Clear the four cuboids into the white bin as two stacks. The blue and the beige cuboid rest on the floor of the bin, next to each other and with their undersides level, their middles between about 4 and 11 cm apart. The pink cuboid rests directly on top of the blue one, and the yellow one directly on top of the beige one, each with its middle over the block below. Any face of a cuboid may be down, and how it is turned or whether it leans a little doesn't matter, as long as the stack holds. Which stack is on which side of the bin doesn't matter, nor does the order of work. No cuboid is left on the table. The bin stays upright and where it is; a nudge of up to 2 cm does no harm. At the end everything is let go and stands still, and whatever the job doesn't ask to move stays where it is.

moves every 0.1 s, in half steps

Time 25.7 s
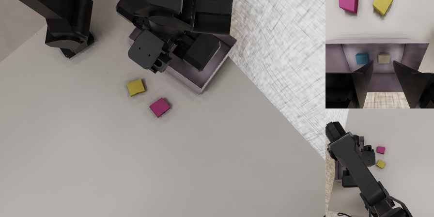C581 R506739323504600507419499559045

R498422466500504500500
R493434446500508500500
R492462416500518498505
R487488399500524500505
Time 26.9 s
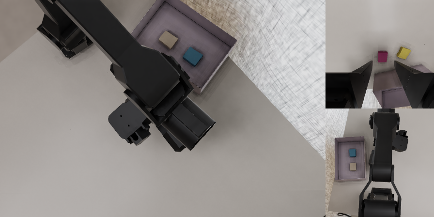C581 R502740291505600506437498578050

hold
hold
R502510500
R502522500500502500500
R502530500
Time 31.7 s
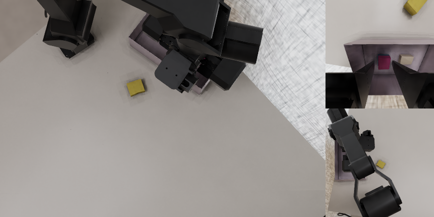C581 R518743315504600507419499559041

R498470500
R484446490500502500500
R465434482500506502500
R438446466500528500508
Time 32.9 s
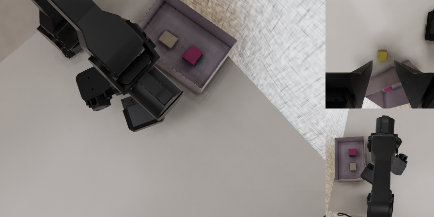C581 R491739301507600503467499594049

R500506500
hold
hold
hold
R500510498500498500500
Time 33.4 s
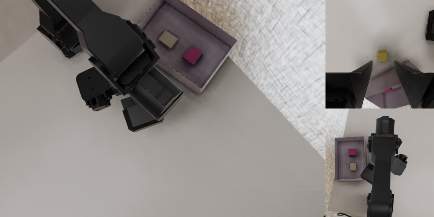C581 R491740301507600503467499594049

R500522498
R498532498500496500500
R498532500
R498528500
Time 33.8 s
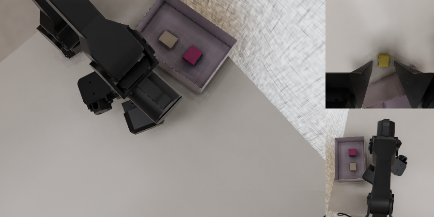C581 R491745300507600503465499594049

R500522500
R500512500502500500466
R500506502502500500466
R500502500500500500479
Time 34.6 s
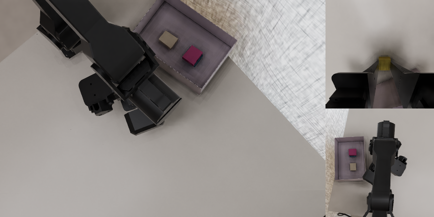C581 R491747300507600503465500594021

R500468500
R510430509500484500500
R514402522500470498500
R532406545500452498500
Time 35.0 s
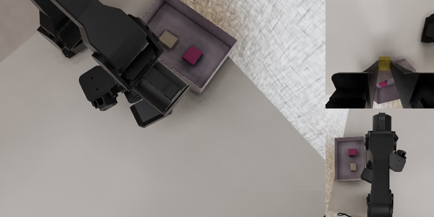C581 R493733303506600505451499587021

R544426568500440500500
R558470582500442498500
R559506588500448500500
R546540569500466500500
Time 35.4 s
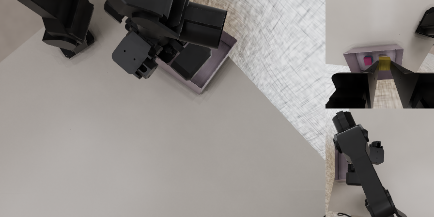C581 R503729319504600507423499563021

R532556547500482498500
R514550522500494500500
R506534509
R502516502
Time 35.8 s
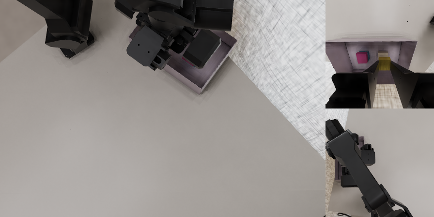C581 R506738324503600507419499559021

R502504500
hold
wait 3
R502508500
R502518502
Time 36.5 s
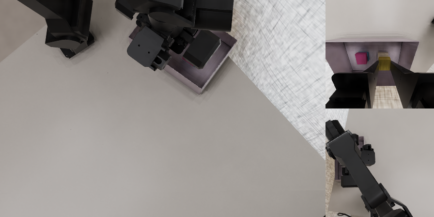C581 R506739324504600507419499559021

R500524502
R500524500
R500518500
R500512500
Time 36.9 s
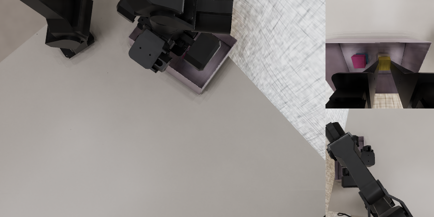C581 R506743324504600507419499559021

R500506500500500500520
R498504500500500500520
R498502500500500500513
hold
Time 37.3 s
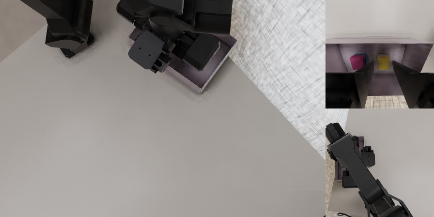C581 R506744324504600507419499559041

hold
hold
hold
R500490500
R500478500
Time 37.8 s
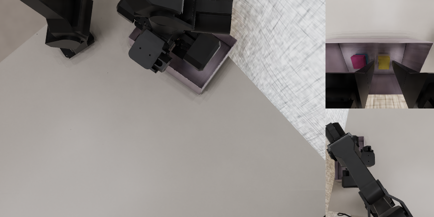C581 R507742324504600507419499559041

R503450495
R509428490
R515416483500500500539
R517414479498500500539
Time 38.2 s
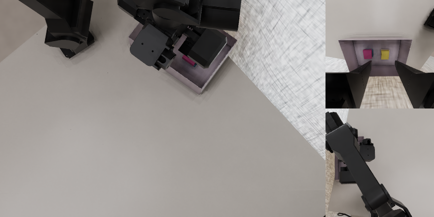C581 R508728322504600507420499559064

R517426481498500498526
R514442484500500500505
R510462488
R507474493
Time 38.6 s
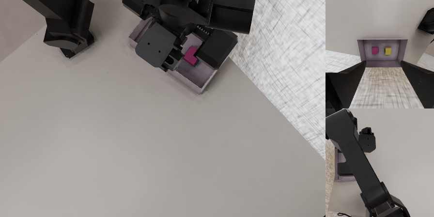C581 R511718319504600507419499559081

R502490498
hold
hold
hold
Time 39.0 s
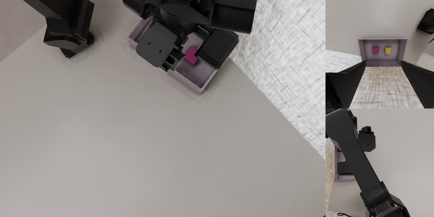C581 R511717318503600507420499559081

hold
hold
hold
hold
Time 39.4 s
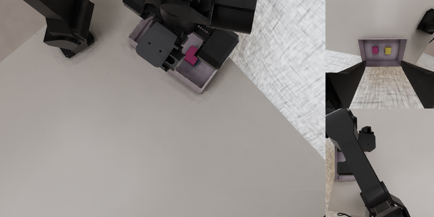C581 R511717318503600507420499559081

hold
hold
hold
hold
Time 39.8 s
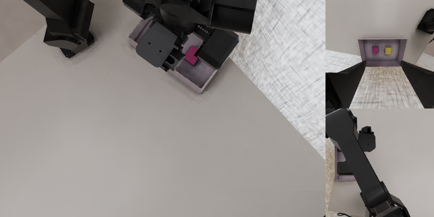C581 R511717318503600507420499559081

hold
hold
hold
hold
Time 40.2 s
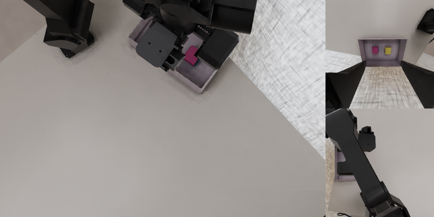C581 R511717318503600507420499559081

done
